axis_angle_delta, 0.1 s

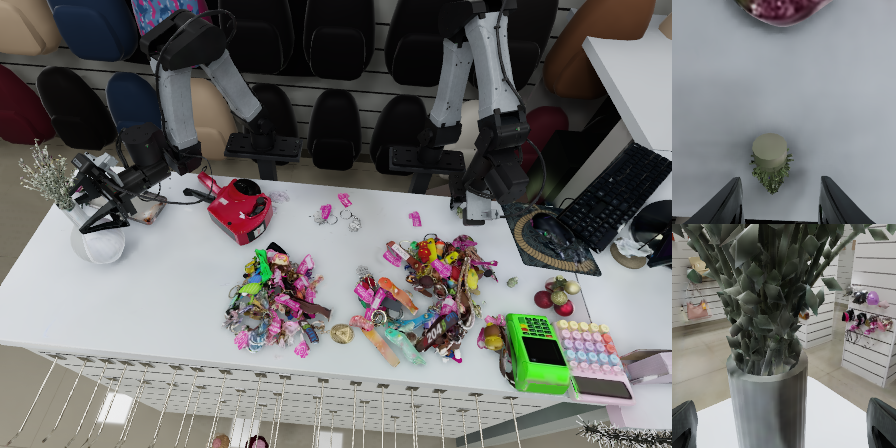R 376 -508 145, 80 -59 4, -59 -81 1, 84. L 178 296 29, -4 -1 -100, 9 -100 1, 38. Camera 766 3 748, -57 -1 -82, -8 100 4

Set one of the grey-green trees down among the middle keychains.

right position: -2.1 1.5 -0.1; rotation: 0.66 0.75 0.00 1.5; gripper: 8.5
left position: 0.7 0.5 -1.0; rotation: 0.24 -0.86 -0.45 2.3; gripper: 3.8
